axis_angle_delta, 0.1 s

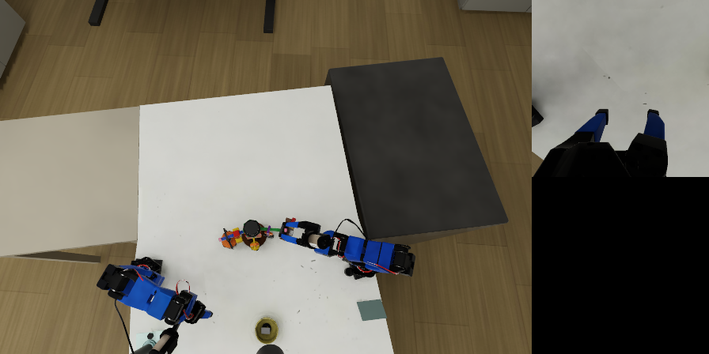R 86 -95 110, 39 87 -32, 92 -35 16, 23. L -85 148 93, -2 -3 -100, -58 -82 4, 45. Camera -25 -43 894, 33 -1 -94, -8 -100 -1

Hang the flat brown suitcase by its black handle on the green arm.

right position: -0.2 0.1 -0.2; rotation: 0.99 -0.14 -0.07 4.4; gripper: 0.0
left position: 0.0 0.0 0.0; gripper: 4.6
